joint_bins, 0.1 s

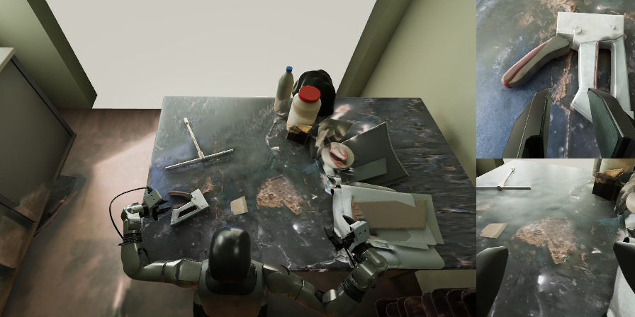R joints 45 -69 -102 5 55 50 84, 163 -346 231, 85 46 -26, 47 -88 -3, 82. L joints -10 80 17 13 -40 23 -74, 283 277 74, 51 -63 -58, -78 -62 -2, 29. Camera -165 3 1080, 57 -1 -82, 2 -100 3

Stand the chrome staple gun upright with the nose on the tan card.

128 128 128 128 128 128 128 255 119 131 116 125 132 133 128 85
